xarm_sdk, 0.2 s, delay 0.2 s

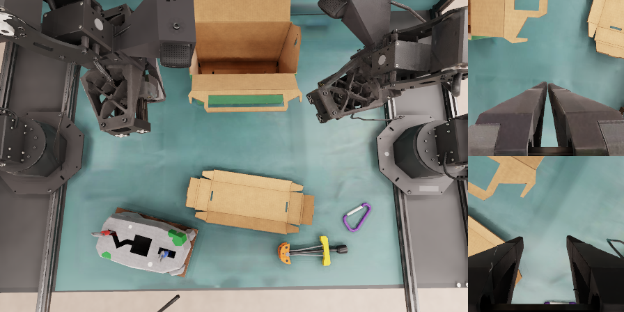R 48 -162 269, 21 15 -97, 50 -87 -3, 33. L 30 115 301, 3 -31 -95, -99 -11 0, 0. Camera -137 12 681, 19 -2 -98, 0 -100 2
right.set_servo_cartesian([47.9, -162.4, 268.6, -178.2, -14.8, 29.6])
right.set_gripper_position(405)
left.set_servo_cartesian([29.8, 115.0, 301.0, 180.0, -18.0, -83.6])
left.set_gripper_position(0)

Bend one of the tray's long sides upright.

right.set_servo_cartesian([-31.5, -154.5, 251.5, -177.1, -23.5, 47.0])
right.set_gripper_position(463)
left.set_servo_cartesian([29.8, 115.0, 300.9, 180.0, -18.0, -83.6])
